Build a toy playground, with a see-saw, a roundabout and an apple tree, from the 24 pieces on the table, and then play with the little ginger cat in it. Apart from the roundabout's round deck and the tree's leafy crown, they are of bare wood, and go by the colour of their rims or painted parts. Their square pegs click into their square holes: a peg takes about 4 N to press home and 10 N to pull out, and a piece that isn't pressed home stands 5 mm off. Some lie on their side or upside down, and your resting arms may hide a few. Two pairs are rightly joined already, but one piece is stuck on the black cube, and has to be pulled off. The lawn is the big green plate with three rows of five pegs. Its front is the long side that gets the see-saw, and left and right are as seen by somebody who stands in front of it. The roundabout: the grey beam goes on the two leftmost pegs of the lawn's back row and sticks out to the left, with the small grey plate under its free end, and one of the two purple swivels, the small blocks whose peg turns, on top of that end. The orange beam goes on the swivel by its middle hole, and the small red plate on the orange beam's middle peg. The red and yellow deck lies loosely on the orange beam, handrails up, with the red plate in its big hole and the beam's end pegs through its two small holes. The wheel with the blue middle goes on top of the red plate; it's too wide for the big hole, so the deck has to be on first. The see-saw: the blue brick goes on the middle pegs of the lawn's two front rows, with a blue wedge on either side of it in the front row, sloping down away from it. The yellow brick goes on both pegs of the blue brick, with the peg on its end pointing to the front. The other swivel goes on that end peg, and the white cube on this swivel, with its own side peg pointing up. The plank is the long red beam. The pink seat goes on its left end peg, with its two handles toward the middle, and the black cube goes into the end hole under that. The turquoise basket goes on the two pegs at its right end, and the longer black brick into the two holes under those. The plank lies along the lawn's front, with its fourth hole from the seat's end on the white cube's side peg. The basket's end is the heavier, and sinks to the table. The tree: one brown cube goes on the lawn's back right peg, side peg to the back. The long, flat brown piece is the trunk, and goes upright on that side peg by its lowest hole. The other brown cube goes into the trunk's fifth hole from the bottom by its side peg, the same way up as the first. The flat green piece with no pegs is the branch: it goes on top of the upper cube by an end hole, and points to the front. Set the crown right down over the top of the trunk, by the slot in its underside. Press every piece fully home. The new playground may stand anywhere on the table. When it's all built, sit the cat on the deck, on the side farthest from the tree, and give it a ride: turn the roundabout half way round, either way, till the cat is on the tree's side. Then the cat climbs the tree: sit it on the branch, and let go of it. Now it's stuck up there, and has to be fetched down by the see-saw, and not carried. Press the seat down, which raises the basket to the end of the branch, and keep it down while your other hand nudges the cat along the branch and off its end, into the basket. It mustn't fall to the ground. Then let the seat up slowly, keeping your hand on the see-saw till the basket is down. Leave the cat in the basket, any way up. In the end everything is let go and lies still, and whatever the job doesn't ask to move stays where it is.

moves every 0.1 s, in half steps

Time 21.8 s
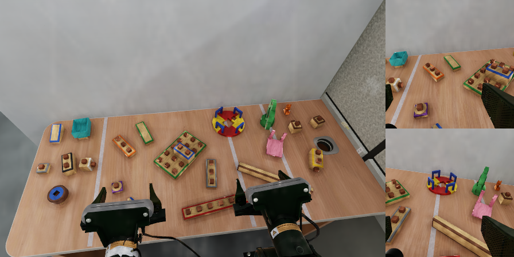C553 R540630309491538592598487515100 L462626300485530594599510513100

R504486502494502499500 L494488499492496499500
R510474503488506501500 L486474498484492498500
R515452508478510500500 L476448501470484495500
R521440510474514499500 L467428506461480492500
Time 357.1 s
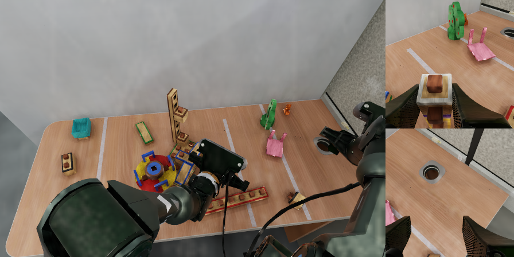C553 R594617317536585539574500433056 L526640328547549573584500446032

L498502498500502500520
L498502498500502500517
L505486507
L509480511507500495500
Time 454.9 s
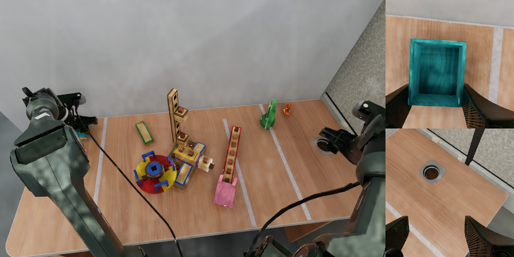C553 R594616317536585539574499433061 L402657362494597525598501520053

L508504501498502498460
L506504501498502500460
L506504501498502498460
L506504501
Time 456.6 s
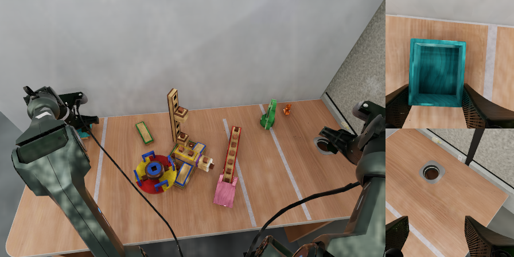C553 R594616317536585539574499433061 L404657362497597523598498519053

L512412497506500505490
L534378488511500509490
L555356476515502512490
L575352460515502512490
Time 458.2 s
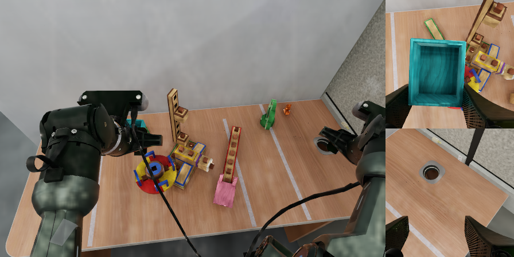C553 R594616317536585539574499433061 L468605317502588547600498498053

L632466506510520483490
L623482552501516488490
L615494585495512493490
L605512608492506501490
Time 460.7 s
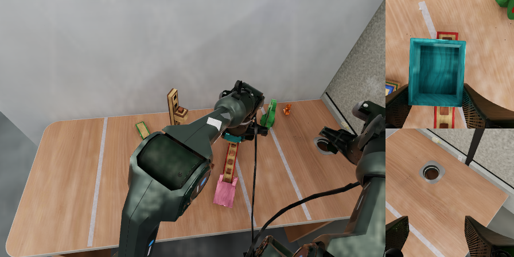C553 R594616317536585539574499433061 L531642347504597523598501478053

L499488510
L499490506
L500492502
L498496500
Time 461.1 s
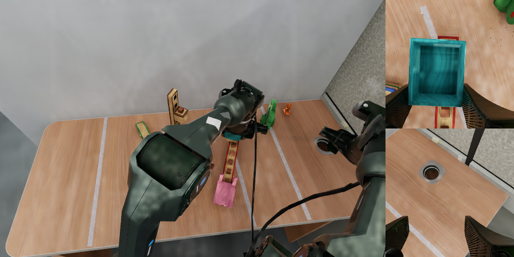C553 R594616317536585539574499433061 L531641348504597524598501479053

hold
hold
L499498506
L501498512
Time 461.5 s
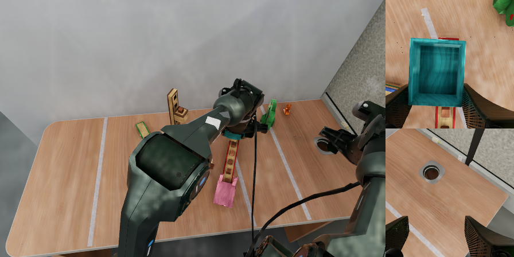C553 R594616317536585539574499433061 L531640349505597525598500479053

L504500517
L506508517
L507516511
L507518507
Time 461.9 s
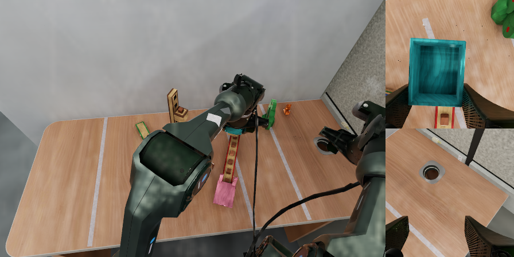C553 R594616317536585539574499433061 L532639352505596526598500480053

L508518501
L508518497
L507516495
L505516494
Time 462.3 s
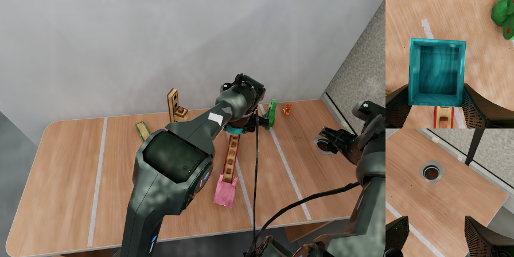C553 R594616317536585539574499433061 L533640353505597525598500480053

L505514494
L505512494
L505512494
L503512494
L503512494
L503508494
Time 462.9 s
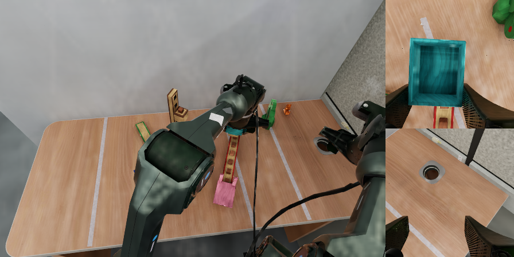C553 R594616317536585539574499433061 L533641353504597525598501480053

L502504496
hold
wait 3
L504502496
L509504493500498500490
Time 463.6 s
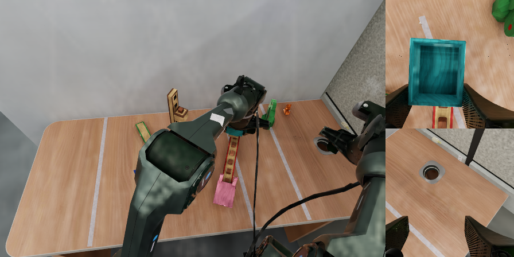C553 R594616317536585539574499433061 L533642352504597524598501479053

L509506493
L505508494
L502508498
L500506500
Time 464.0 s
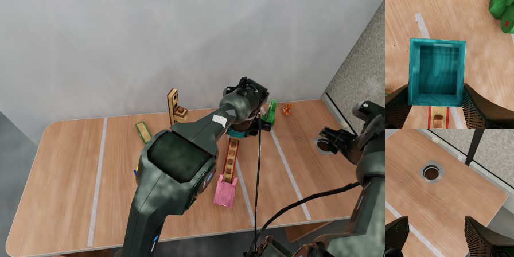C553 R594616317536585539574499433061 L534642351504597523598501479053

L500504500
hold
hold
hold
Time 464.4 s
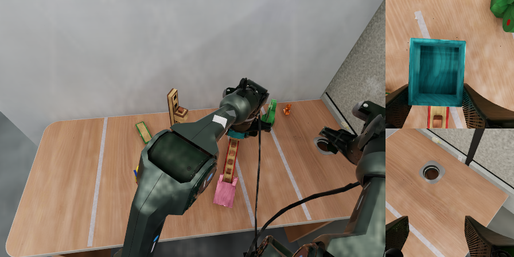C553 R594616317536585539574499433061 L534643351504597523598501480053

hold
hold
hold
L500498502
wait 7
L500500502
L500502502
hold
L500504502
L500506500
L498510500
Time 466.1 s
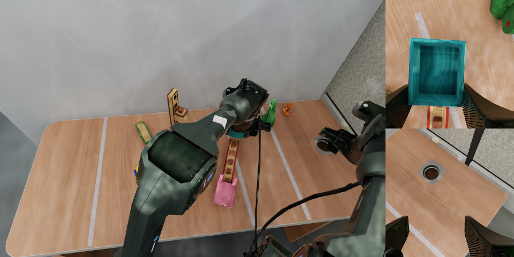C553 R594616317536585539574499433061 L535643351504597524598501480053

L498512498
L496512498
L496510498
L496508498
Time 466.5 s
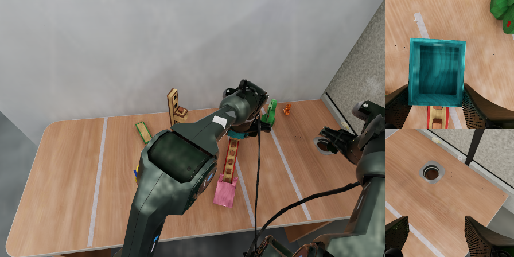C553 R594616317536585539574499433061 L535644351504597524598501480053

L498506498
L498506498
L498506498
L498504498
L498504498
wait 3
L498508498498500502490
L496514496
L496518496496500502490
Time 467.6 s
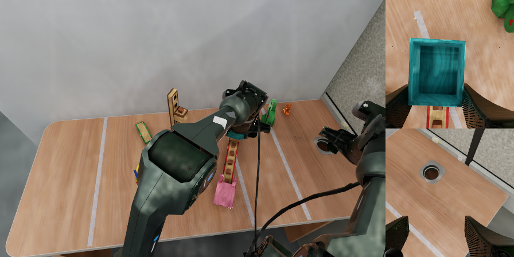C553 R594616317536585539574499433061 L534645351504597524598501480052

L495522493494500503490
L495528493494500503490
L495532491492500503490
L493538489491500505490
L493542487491500505490
L494542485491500505490
L494540483491500505490
L495538487491500505490
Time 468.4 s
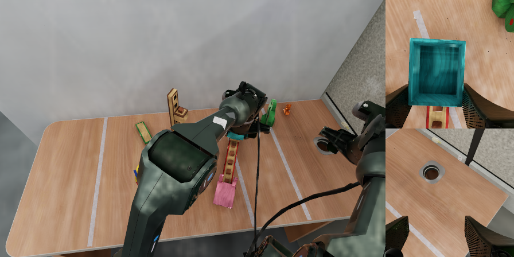C553 R594616317536585539574499433061 L534645351504597524598501480052

L497538494489500505490
L496536496489500505490
L496536498491500505490
L495536493491500505490
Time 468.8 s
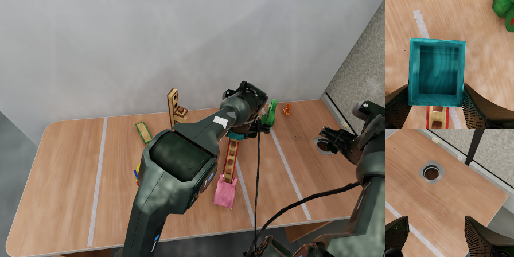C553 R594616317536585539574499433061 L534645351504597524598501480052

L491536491492500503490
L491536487492500503490
L490536483492500503490
L492536485491500505490
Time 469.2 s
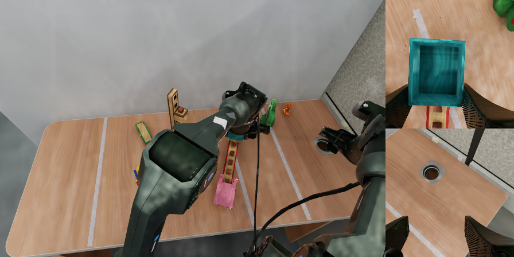C553 R594616317536585539574499433061 L534646351504597524598501480053

L495532489491500505490
L497522494494500503490
L496512496496500502490
L500504500498500500490
L502496502502502500490
L502496502
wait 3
L500498502500500500519
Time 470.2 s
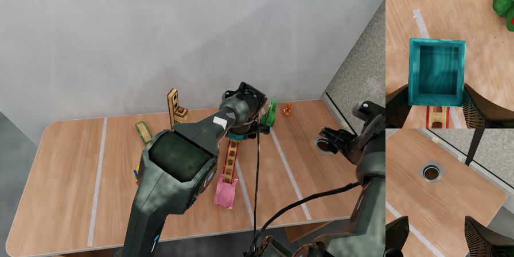C553 R594616317536585539574499433061 L534646351504597524598501480053

L500498502500500500519
L500498502500500500516
hold
hold
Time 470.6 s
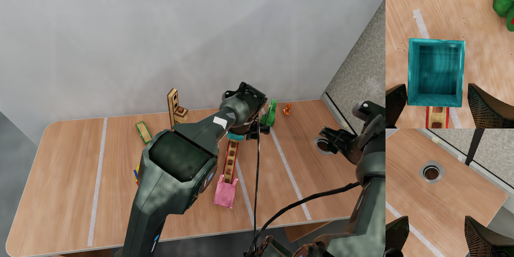C553 R594616317536585539574499433061 L534646351504597524598501480068

hold
hold
L498486496
L499470490
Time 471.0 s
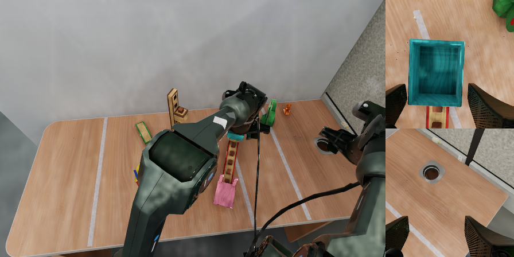C553 R594616317536585539574499433061 L534645351504597524598501480068

R489506507498498502500 L486444484
R478512516 L472422479502498496500
R457524529498492504500 L441400469507494493496
R442534538495490506500 L412394460509490491500
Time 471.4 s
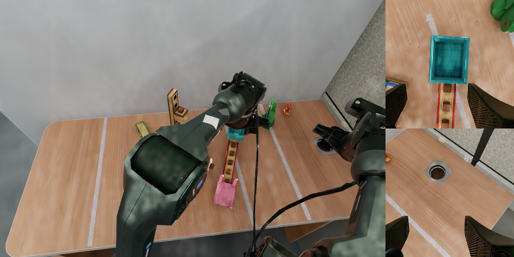C553 R590617320534585541576500435061 L529633348505596527598500482067

R416550547491484505492 L389402446509488491493
R398560553489480505492 L384410435509488491495
R382564549492478503491 L386422421511488493500
R377562543492478503495 L389432413511486493500
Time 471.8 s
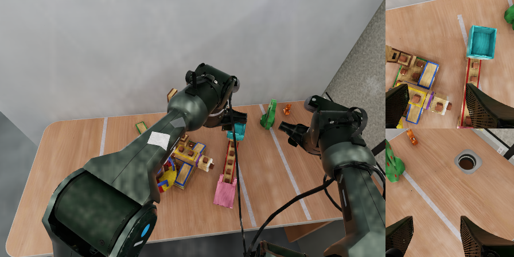C553 R572624329527587541584500445050 L509617338506594533599497489063

R372560532494476501494 L385450407511484493500
R370558526494476499500 L381464407513482493500
R368556512498474498500 L370480417513476495500
R367554504498472496500 L365490431514472498500
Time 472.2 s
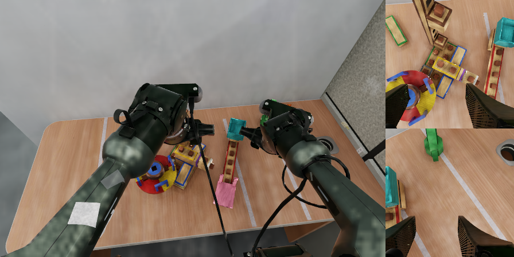C553 R550632333520588544591500458045 L488611324503591541600496501063

R378550493500474496500 L357504460514466500500
R389546486500474496500 L353510482514462502500
R413546486500480498500 L353516504514460504500
R433548491500482498500 L352516512513460505500
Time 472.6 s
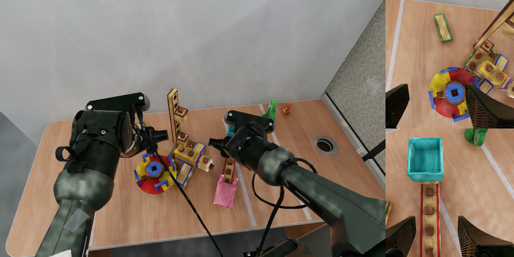C553 R531638332514587548596501472045 L462612321491589545597497524063

R464546500500490498500 L364514509511464505500
R487544507498494496500 L375514502510468505500
R499536506 L398516495506474505500
R504530502 L416516491504478504500
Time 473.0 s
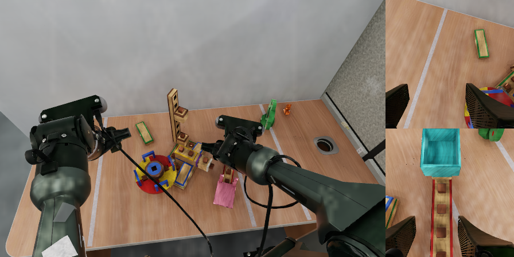C553 R528643333512586549597501475045 L441614320479586546591500542063

R506522499 L439514491504484502500
R507518495 L454512493504488502500
R507516495 L472508497502492500500
R507514493 L482508500502494500500
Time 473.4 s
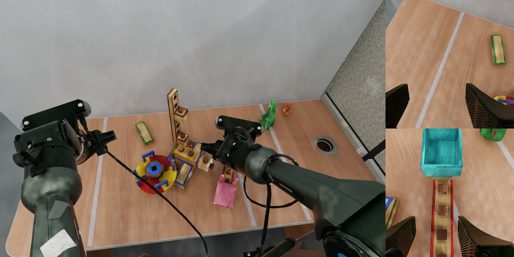C553 R527643334512586549597501475045 L434615318474586545588501548063

R507514493 L492506503
R507514493 L496504504
R507512495 L500504504
R504508496 L500504504
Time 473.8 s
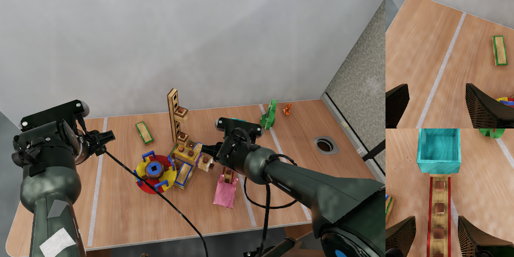C553 R528645333513587548597499475045 L433615318474586545587501549063

L500504504
L500504504
L500504502
L500504500
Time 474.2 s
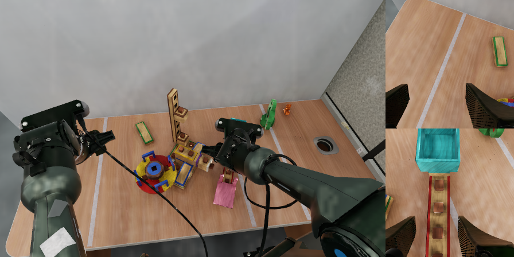C553 R528645333513587548597499475045 L433615319474585545587501549063

hold
hold
hold
R501510506
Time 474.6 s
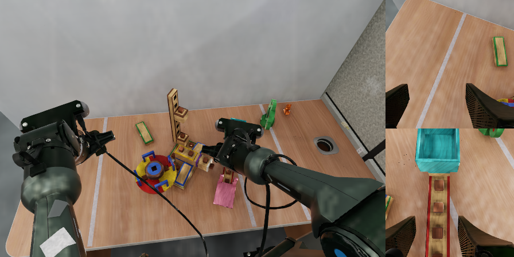C553 R529645333513587548597499475045 L433616319474585545587501549063

R503520512502502502500
R504534521
R505542525
R505542525
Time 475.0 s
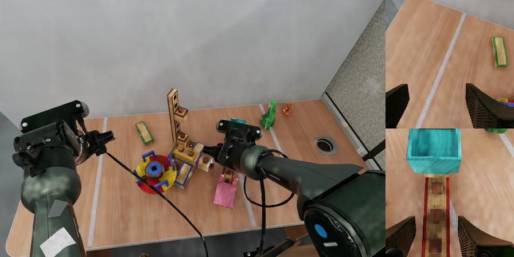C553 R530651336513587548597499474045 L433616319474585545587501549063

R504536523
R502524518
R501516512
R501508506500500500460
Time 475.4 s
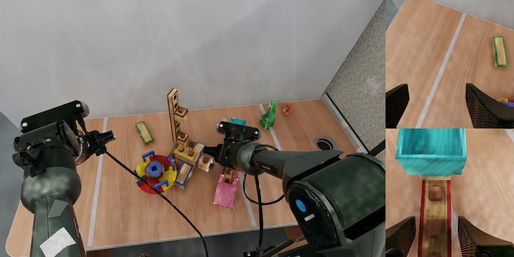C553 R530656339513587548597500475038 L433616319474585545587501549063

R502502504500500500460
R502500502500500500470
R502500502500500500470
R502500502500500500470
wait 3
R500488498
R498478496
